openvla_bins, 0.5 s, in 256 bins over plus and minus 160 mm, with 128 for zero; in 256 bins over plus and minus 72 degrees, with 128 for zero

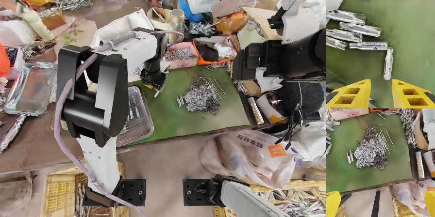R 227 -87 315, 2 -5 100, 100 1 -2, 94. L -37 -95 597, 1 38 92, 90 40 -18, 24. Camera 550, 0 -44 -90

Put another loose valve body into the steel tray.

128 128 128 128 128 128 255 127 128 128 128 128 128 66
